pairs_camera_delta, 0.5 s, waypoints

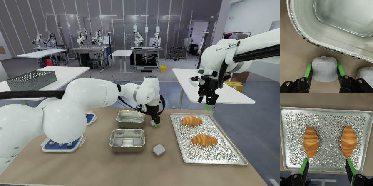R 355 70 694, -13 90 42, 0 -42 91, 76. L 105 206 852, 12 87 47, -29 -42 86, 48. Camera 575, 1 -90 -44

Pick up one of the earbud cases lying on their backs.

R: position x=-143 y=-16 z=-20 rotation rx=-2.9 ry=-14.7 rz=+25.9 grip=-1 | L: position x=-53 y=-86 z=-64 rotation rx=+2.7 ry=+19.1 rz=+9.8 grip=-40
